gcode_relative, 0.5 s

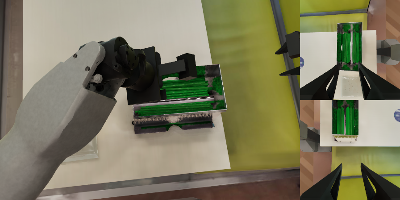R 529 -266 254, 9 44 -89, 100 -1 9, 49. L 502 29 261, 10 -44 -89, -99 -1 -11, 48. Camera 305 96 844, 27 -8 -96, -10 -99 5

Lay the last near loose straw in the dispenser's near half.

M2
